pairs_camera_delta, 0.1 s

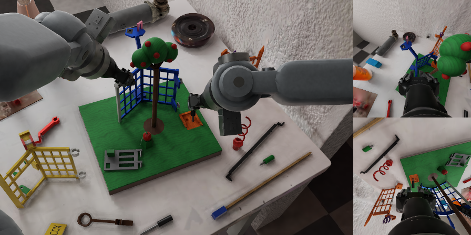R 51 -29 953, -22 10 97, -97 8 -23, 28. L -117 -93 898, 28 12 95, 81 50 -30, 24. Camera 845, 8 -58 -81

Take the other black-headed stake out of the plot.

R: position x=-1 y=+4 z=+14 rotation rx=-0.1 ry=+0.3 rz=-0.2 grip=+1 | L: position x=+0 y=+0 z=+0 rotation rx=-0.1 ry=+0.1 rz=+0.0 grip=+1
